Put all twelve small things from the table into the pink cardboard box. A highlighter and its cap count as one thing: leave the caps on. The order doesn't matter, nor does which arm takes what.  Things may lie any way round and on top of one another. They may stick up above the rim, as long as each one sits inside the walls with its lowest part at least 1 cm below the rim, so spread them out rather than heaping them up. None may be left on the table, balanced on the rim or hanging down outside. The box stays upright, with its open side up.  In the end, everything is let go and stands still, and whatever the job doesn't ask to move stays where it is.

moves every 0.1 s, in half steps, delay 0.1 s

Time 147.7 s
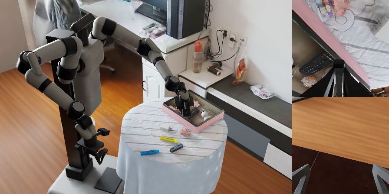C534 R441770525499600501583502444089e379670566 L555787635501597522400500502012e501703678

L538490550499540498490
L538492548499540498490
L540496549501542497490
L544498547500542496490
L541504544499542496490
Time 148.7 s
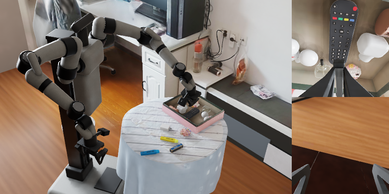C534 R441770525499600501583502444089e379670566 L570791656514598517424500565012e501699699

L509540507500518500490
L505532496498510501490
L502526484497506499490
L499522481
L498520484
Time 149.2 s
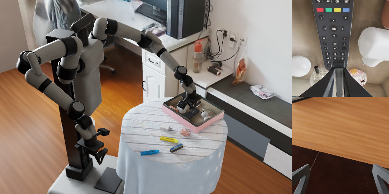C534 R441770525499600501583502444089e379670566 L572800660515597517430499571012e502704699

L500516489
L502510489
L502510489
L501510487
L501512487
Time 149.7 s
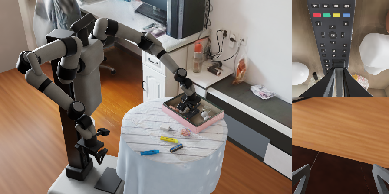C534 R441770525499600501583502444089e379670566 L572802660516597517430499571012e502706698

L501510487
L501506485497504499514
L501502485497504499511
L501500487497502499509
L502500489
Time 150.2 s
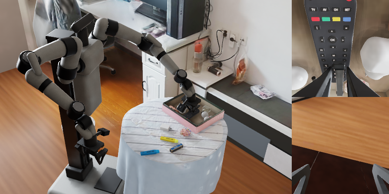C534 R441770525499600501583502444089e379670566 L572804659515597517430499571022e502707697

L502500489
L500500489
L499500487
L500500489
L501500491
L500500489
L500500489
L501500491
L501500491
L500500489
L500500489
L500500489
L502500493
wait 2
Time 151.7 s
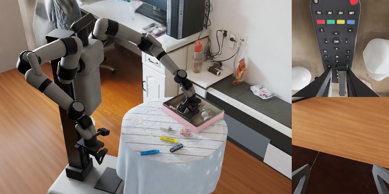C534 R441770525499600501583502444089e379670566 L572804658516597516430500572022e502707697

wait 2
L497484497
L493468494
L487446490500506500500
L487432494501508502500
L477442492501518504509
